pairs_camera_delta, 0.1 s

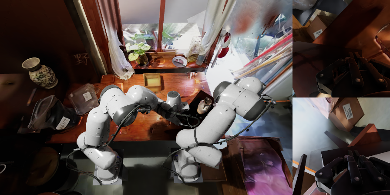R 672 149 1219, -26 71 65, -61 40 -68, 11. L 265 191 1201, 28 62 73, -73 -36 58, 10. Camera 1203, -1 -52 -85

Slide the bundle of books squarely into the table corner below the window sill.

R: position x=-23 y=-21 z=+12 rotation rx=+0.8 ry=-1.1 rz=+1.8 grip=-1 | L: position x=+7 y=-36 z=+13 rotation rx=+1.7 ry=+2.0 rz=-0.8 grip=+1
